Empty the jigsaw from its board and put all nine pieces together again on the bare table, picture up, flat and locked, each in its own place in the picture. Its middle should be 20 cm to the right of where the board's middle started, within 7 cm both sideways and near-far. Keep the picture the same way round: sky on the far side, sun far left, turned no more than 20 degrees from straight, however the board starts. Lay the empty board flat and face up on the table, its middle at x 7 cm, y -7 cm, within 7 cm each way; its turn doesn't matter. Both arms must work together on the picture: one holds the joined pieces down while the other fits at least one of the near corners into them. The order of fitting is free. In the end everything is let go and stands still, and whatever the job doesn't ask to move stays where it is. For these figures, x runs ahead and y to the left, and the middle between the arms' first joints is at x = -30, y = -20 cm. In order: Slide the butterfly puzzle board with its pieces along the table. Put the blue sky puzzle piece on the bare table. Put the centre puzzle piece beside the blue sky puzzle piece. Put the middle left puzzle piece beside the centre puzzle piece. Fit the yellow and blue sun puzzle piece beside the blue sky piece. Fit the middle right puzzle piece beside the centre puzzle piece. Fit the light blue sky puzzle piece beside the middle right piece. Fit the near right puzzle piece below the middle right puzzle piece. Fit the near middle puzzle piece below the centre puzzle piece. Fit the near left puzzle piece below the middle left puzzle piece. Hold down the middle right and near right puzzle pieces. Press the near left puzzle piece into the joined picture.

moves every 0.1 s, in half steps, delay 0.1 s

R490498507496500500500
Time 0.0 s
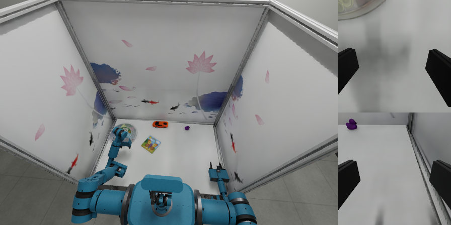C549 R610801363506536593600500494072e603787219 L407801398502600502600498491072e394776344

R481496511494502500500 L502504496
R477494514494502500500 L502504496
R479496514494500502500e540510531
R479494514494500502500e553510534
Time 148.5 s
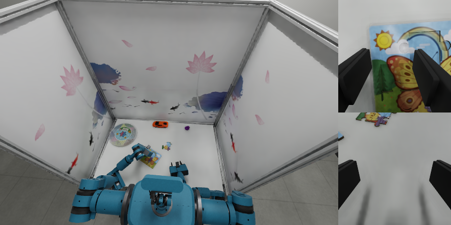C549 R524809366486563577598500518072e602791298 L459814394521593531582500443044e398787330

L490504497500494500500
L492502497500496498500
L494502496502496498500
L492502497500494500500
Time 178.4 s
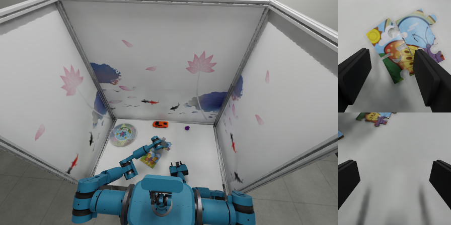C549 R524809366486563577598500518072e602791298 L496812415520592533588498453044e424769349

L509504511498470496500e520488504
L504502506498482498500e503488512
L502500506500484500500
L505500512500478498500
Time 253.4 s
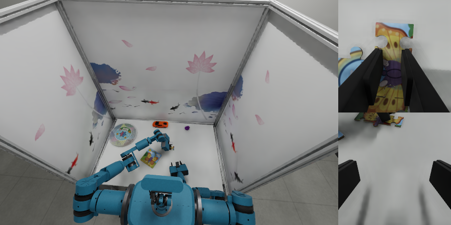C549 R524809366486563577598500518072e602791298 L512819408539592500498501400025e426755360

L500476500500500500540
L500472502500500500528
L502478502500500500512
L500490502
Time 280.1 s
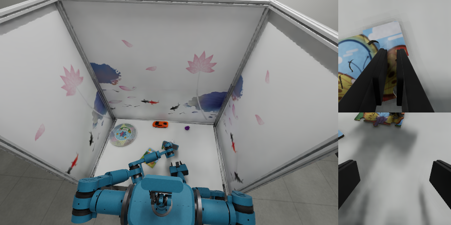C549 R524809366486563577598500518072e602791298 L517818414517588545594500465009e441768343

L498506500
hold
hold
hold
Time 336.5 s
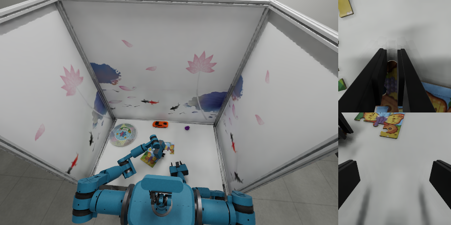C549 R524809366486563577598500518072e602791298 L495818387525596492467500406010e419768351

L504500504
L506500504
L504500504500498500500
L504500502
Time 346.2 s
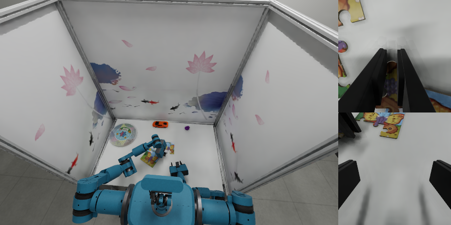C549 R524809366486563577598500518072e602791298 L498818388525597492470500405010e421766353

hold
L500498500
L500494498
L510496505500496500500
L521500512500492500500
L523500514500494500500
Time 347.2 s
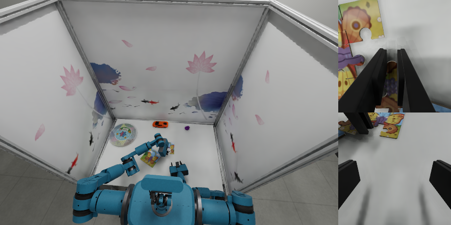C549 R524809366486563577598500518072e602791298 L505818392526596494477500403010e427762354

L515500509500496500500e505484512
L513500509500494500500e503484512
L511500507
L512500505500496500500
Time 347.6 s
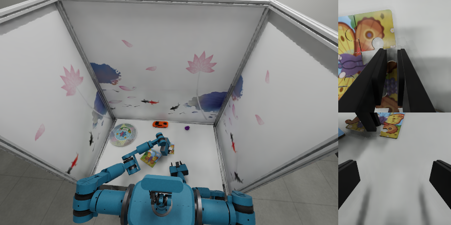C549 R524809366486563577598500518072e602791298 L508818394526596495481500402010e429760356

L510500505
L508500505
L508500505500498500500
L508500505
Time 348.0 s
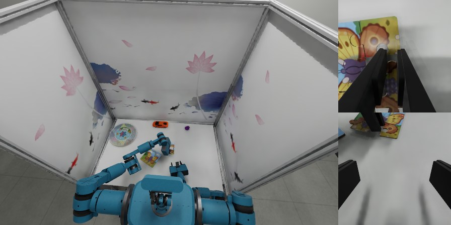C549 R524809366486563577598500518072e602791298 L511818395526596495483500402010e431759356

L506500504500496500500
L506500504
L506502504e499490508
L504500502e497490508
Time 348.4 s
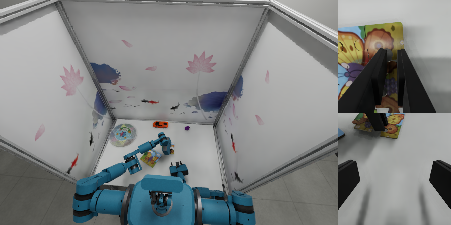C549 R524809366486563577598500518072e602791298 L513818396527596496484500401010e432757356

L502500504
L504500504500498500500
L504500502
L504500502
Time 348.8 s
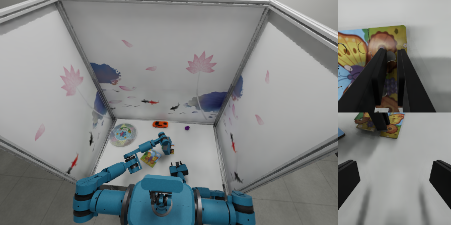C549 R524809366486563577598500518072e602791298 L513818397526596496485500401010e432756357

L504500502500498500500
L504500502
L504500502
L504500502
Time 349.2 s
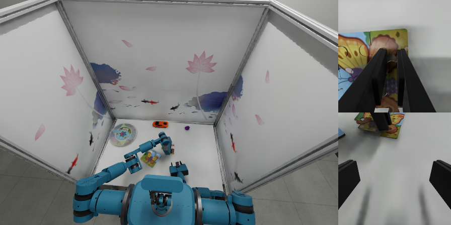C549 R524809366486563577598500518072e602791298 L514818397526596496486500401010e433756357

L504500504500498500500
L502500504
L502500502
hold
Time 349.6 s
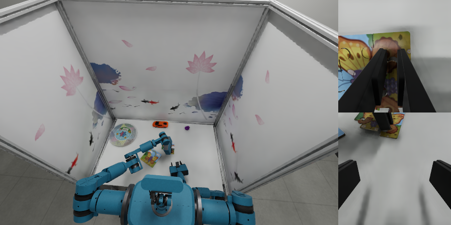C549 R524809366486563577598500518072e602791298 L514818398526596496487500401010e434755357

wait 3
L500502498
L500504498
L502504500
L502504500
L500504498
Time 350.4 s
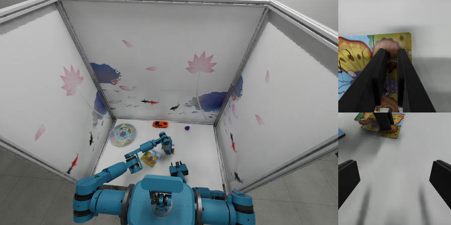C549 R524809366486563577598500518072e602791298 L515819398526596497487500401010e434755357

L500506498
L500506498
L500504498
hold
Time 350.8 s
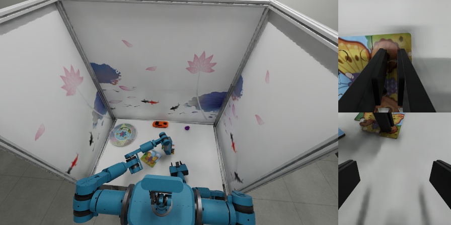C549 R524809366486563577598500518072e602791298 L515820397527596496487500401010e434756356

hold
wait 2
L500502500500500500509
L500502500500500500509
hold
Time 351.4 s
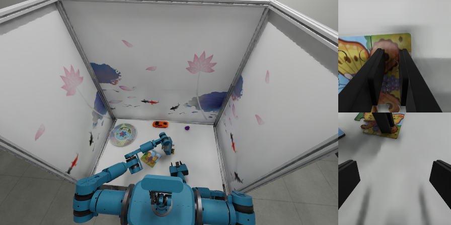C549 R524809366486563577598500518072e602791298 L515820397527596497487500401018e434756356

hold
hold
hold
L500488500500500500540
L500476500500500500540
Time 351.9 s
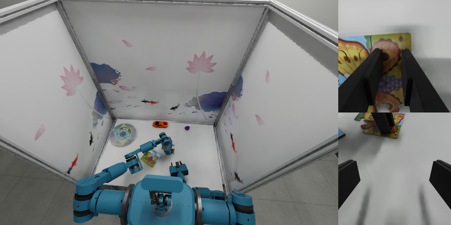C549 R524809366486563577598500518072e602791298 L515819397526596497487500401039e434755357

L498472502500500500528
L498476502500500500512
L500490502
hold
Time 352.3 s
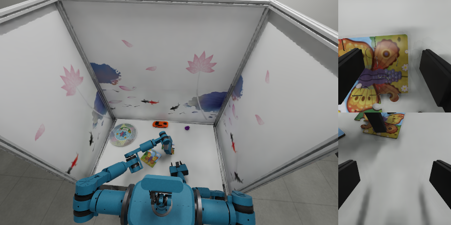C549 R524809366486563577598500518072e602791298 L515815397526596497487500401059e434755357

hold
hold
L488498499500492500484
L476496500500484500484
L474496500500484500493
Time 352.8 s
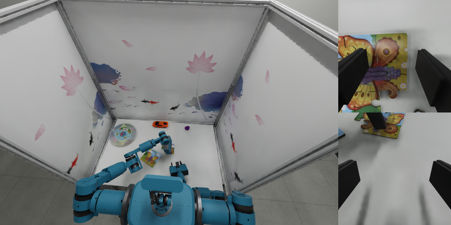C549 R524809366486563577598500518072e602791298 L512814397527596498493500400045e432756357

L476498498500486500500
Re495506486 L474498498500486500500
Re493506485 L474498498500484500500
L474498498500484500500
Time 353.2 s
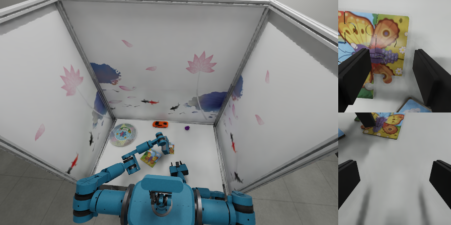C549 R524809366486563577598500518072e602792297 L507813397526596501505500400044e427761356

L474500498500484500500
L476500498500484500500
L472500496500484500500
L472500496500484500500
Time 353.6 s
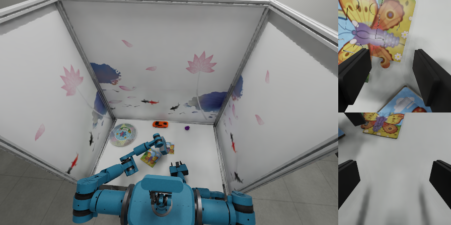C549 R524809366486563577598500518072e601792296 L501813396526596504517500402044e423765354

Re493506483 L474500498500486500500
Re493506481 L476500498500486500500
L474500498500484500500
L472500498500484500500
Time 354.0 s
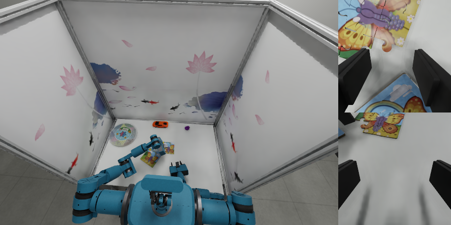C549 R524809366486563577598500518072e601793294 L495813396525596507529500404044e419768351

L474500498500486500500
L476500498500486500500
L474500496500484500500
Re493506485 L472500496500484500500
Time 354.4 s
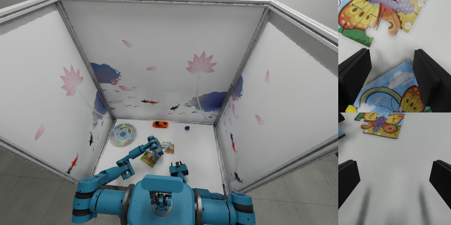C549 R524809366486563577598500518072e601793294 L490813395524596510540500408044e415771349

Re493506483 L474502498500484500500
L476502498500484500500
L474502496500484500500
L472500498500484500500
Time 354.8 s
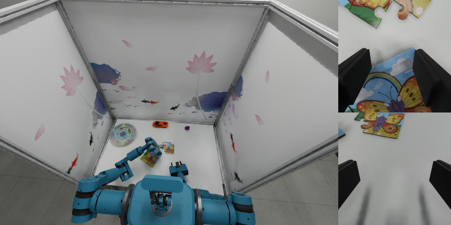C549 R524809366486563577598500518072e600793292 L484813395523596513551500414044e413774346

L474500498500486500500
R499500512502500500460 L482500497500488500500
R498500524502500500460 L486502497500490500500
R498500528502498500460e498500500 L486502499500492500500
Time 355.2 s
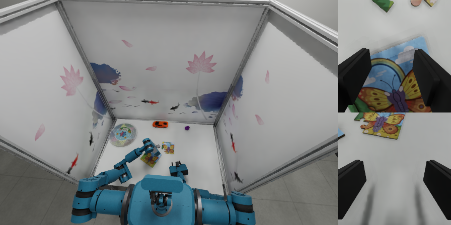C549 R524809369486562577598500518044e600793293 L479813394521596515559500419044e411777344

R496500528504498502464e500500498 L486500499500492500500
R498502526502500502479 L486500499500492500500
R498500526502498500493 L486500499500492500500
R498498528 L486500499500492500500
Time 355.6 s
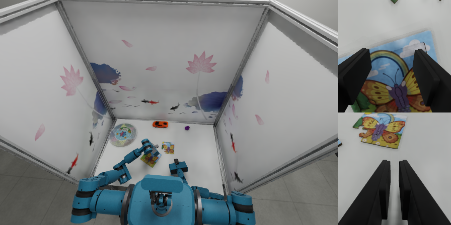C549 R523809375484560578598500519007e600793295 L476813394520596517564500423044e409778343

R500500522 L490502499500494500500
R498500522504498502500 L488502499500494500500
R496500524e502500502 L486500499500492500500
R500500526502500500500e498498504 L486500499500490500500
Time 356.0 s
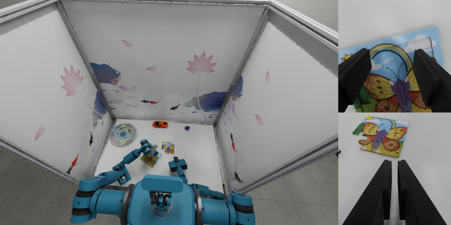C549 R523809380483559579598500521006e601792297 L473813394519596518568500427044e408779341

R496500526502498500500 L484502497500490500500
R498500528504498500500 L484502497500492500500
R498500528 L486500499500492500500e488502499
R498500528502498500500 L486500499500490500500
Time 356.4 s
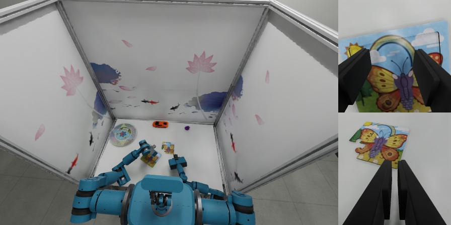C549 R522809386482557580598500522005e601791300 L470813394518596519574500432044e407780340

R498500528504498502500 L484502499500490500500
R498500528 L486502497500492500500
R498502528502498500500 L484500497500492500500
R496500528504496500500 L484502499500490500500
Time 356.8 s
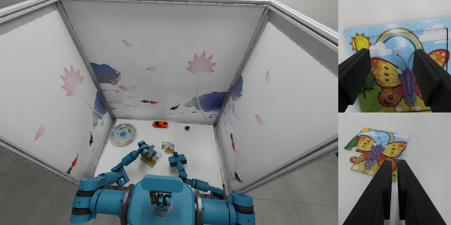C549 R520809392480555581597500524005e602789303 L466813393516596521579500438044e405781338

R496500526 L486502499500490500500
R498502526502500502500e496498504 L486502497500492500500
R498502528504498502500e498500502 L486502497500492500500
R499502516 L492500499
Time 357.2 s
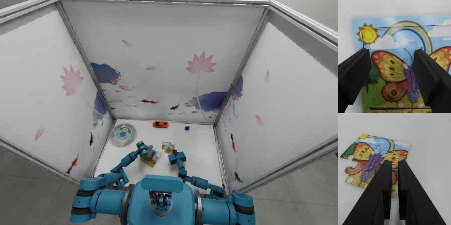C549 R520810398478553582597501525005e602788305 L464814393515596522582500443044e404782337

R499502514 L492502499500494500500
R496504520 L488502499500492500500
R496504522504498500500 L488502499500492500500
R497504518 L488502499500494500500
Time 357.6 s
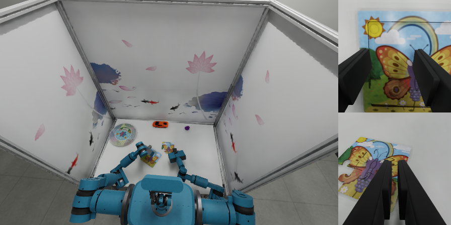C549 R519810402478552582597500526005e602788307 L461814392514596522585500447044e404783336

R497504516 L490504499500494500500
R497502516502498502500 L492502499500494500500
R497502514 L492502499500496500500
R499504512 L492502499500496500500
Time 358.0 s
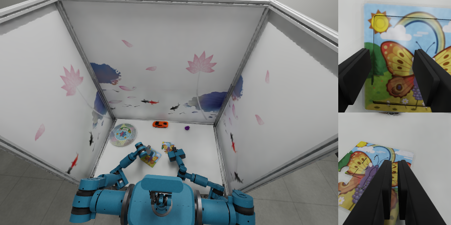C549 R518811405477551583596500527005e602787308 L459814392513596523587500450044e403784335

R497502510 L494502498500496500500
R499502510 L494502498500496500500
R499502510502500500500 L494502498500496500500
R499502508 L496500500
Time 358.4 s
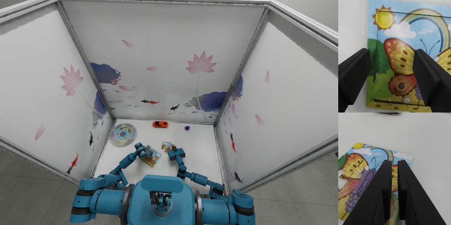C549 R518812407477550583596500527005e601786309 L458815392513596523588500453044e403785334

R498500504
R500502502 L498502500e508504493
R500506500 L498504498e507506491
R500508498 L502506498
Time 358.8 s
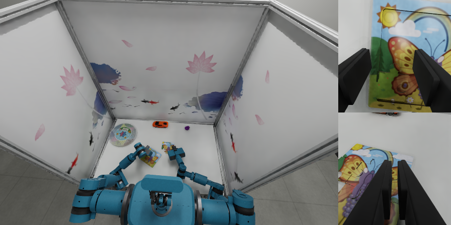C549 R518812408477550583596500527005e601786310 L457815392512597523589500453044e403785333

R500506498 L500504500
R502506500 L498504498
R502506500 L498504498
R502504500 L498504500
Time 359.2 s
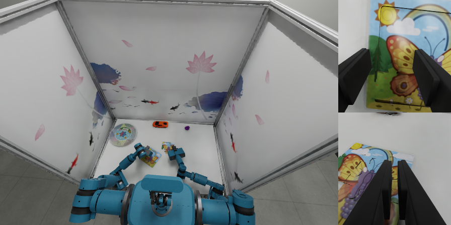C549 R518813408477550583596500527005e601787309 L457816391513596523589500454044e403786332

R500504500
R500506500 L498502500
R502506498 L498504498
R502504498 L498504498
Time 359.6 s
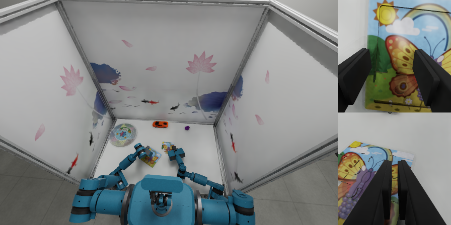C549 R518814408477550583596500527005e601787309 L457817391513596523589500454044e403786332

R500504500 L500504500
R500506500 L498504500
R502506500 L498504498
hold
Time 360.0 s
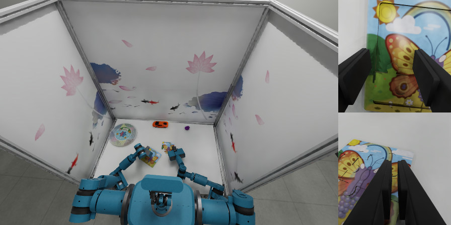C549 R518815408477550583596500527005e602787309 L457817391512596523589500454044e403786331

hold
Le510502495
Le510502495
hold
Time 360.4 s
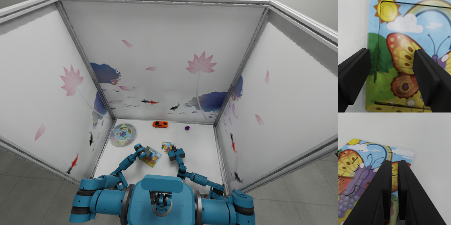C549 R518815408477550583596500527005e602787309 L457817391512596523589500453044e403787331

hold
hold
L500502500500498500472
L502504500500498500472
L502504498500500500484
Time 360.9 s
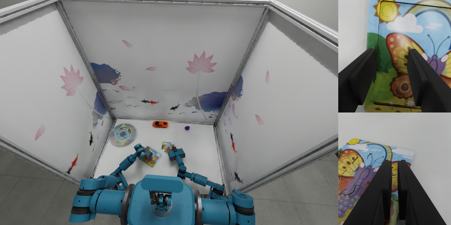C549 R518815408477550583596500527005e602787308 L457818391512596523589500454020e403787330

L502504498500500500495
hold
L500504500
L498506498
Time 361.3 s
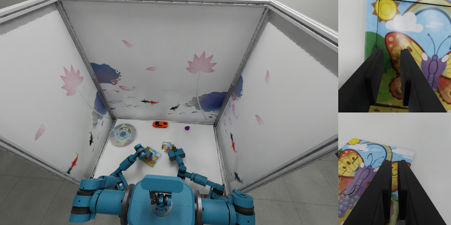C549 R518815408477550583596500527005e602787308 L457818391512596523589500454017e404787330

L498504498
hold
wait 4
L498502498
L498504498
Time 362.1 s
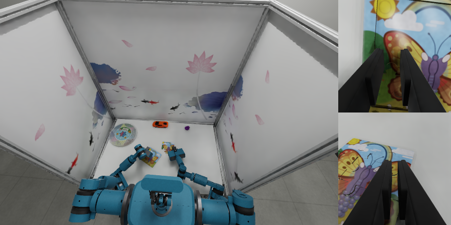C549 R518815408477550583596500527005e602787308 L457819390512596523589500454016e403787329

L498504498
L498504498
L498504500
L498504500
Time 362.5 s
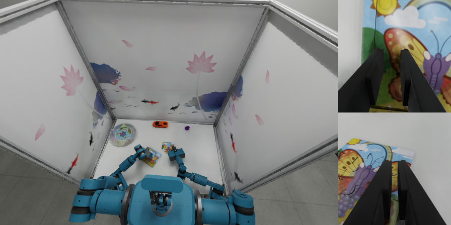C549 R518815408477550583596500527005e602787308 L457820390512596523589500454016e403788329

L498504498
L500504500
hold
hold
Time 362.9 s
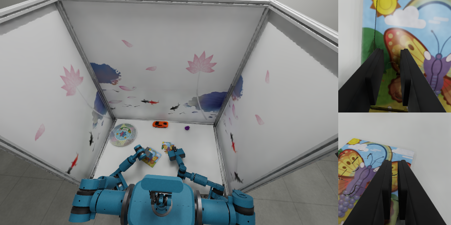C549 R518815408477550583596500527005e602787308 L457820390513596524589500454016e403788328

hold
hold
L498502498500500500491
L498502498500500500491
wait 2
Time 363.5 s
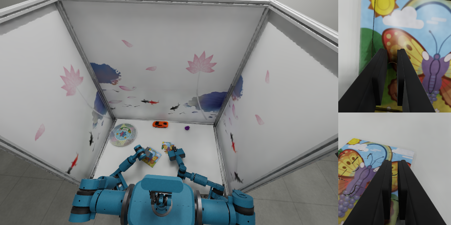C549 R518815408477550583596500527005e602787308 L457820390513596524589499454010e403788328

hold
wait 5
L500500500498500500509
L500500500498500500509
L500502500500500500505
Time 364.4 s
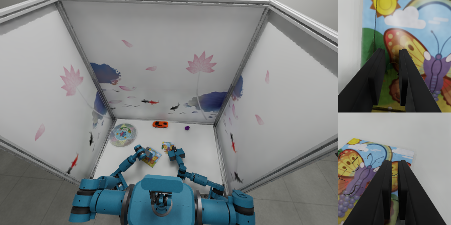C549 R518815408477550583596500527005e602787308 L456820391513596524589500455018e403788328

hold
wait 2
L502494498
L506486500
L506486504500500500525
